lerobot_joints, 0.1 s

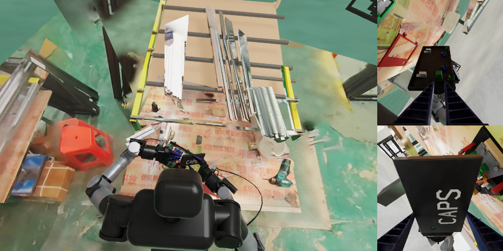R joints 20 -33 20 -122 -95 19 -49, 314 -71 189, 73 63 -26, -51 24 -83, 90. L joints -27 44 -31 -90 122 59 59, 330 7 219, 2 -96 -29, 50 -24 83, 20. Camera 10 -49 1379, 42 1 -91, 5 -100 1
{"right_j1.pos": 20.1, "right_j2.pos": -33.0, "right_j3.pos": 20.1, "right_j4.pos": -121.6, "right_j5.pos": -95.3, "right_j6.pos": 18.9, "right_j7.pos": -48.8, "right_grip.pos": 87, "left_j1.pos": -27.1, "left_j2.pos": 44.0, "left_j3.pos": -31.4, "left_j4.pos": -89.7, "left_j5.pos": 122.1, "left_j6.pos": 59.0, "left_j7.pos": 58.7, "left_grip.pos": 19}

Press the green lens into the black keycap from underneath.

{"right_j1.pos": 20.1, "right_j2.pos": -33.0, "right_j3.pos": 20.1, "right_j4.pos": -121.6, "right_j5.pos": -95.3, "right_j6.pos": 18.9, "right_j7.pos": -48.8, "right_grip.pos": 74, "left_j1.pos": -26.8, "left_j2.pos": 44.4, "left_j3.pos": -30.9, "left_j4.pos": -89.7, "left_j5.pos": 122.6, "left_j6.pos": 59.5, "left_j7.pos": 59.0, "left_grip.pos": 19}
